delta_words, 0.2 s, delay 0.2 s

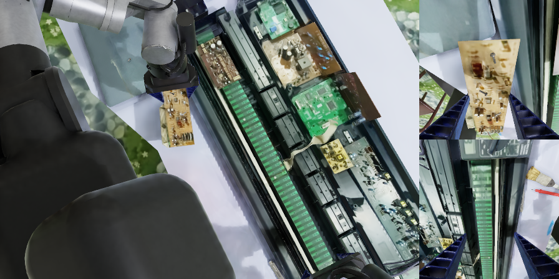R 255 1066 -100, 2 99 12, -89 7 -45, 77. L -86 1132 307, 4 98 -18, 99 -1 17, 62. Camera 1227, 0 99 17, 100 0 0

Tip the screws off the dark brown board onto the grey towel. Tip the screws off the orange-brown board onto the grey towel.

R right 0 tipaway 0 open 1 L left 89 down 1 away 76 cw 6 tipleft 1 close 40
